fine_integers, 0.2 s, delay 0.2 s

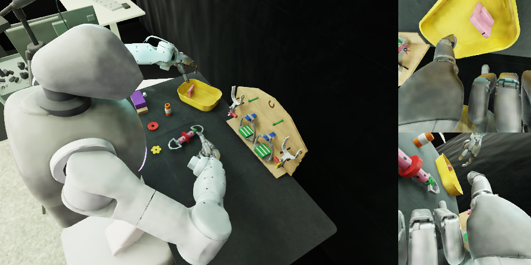R 416 -14 102, 0 100 4, -37 -4 93, 66, tips -58 -58 202, -56 -137 201, -27 -79 96, -7 -82 91, 12 -87 82. L 574 371 134, 10 -17 -98, 82 57 -1, 73, tips -60 54 197, -60 141 197, -26 79 97, -7 82 92, 11 86 82. Camera 86 -554 926, 32 54 -78, 86 -51 0
41579,-1445,10198,-3789,19654,20559,6620,-5820,-5837,20173,-5570,-13710,20125,-2708,-7866,9593,-668,-8185,9138,1240,-8700,8220,57351,37144,13436,13813,26266,-1555,7334,-5986,5381,19690,-6050,14102,19741,-2646,7866,9661,-700,8158,9183,1137,8604,8220

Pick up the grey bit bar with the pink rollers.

41246,1480,10830,-7672,19415,19052,6875,-5817,-5851,20173,-5545,-13652,20128,-2708,-7866,9593,-668,-8185,9138,1240,-8700,8220,57355,37149,13446,13825,26260,-1559,7511,-5959,5448,19698,-6033,14062,19744,-2640,7857,9675,-700,8157,9183,1132,8612,8212
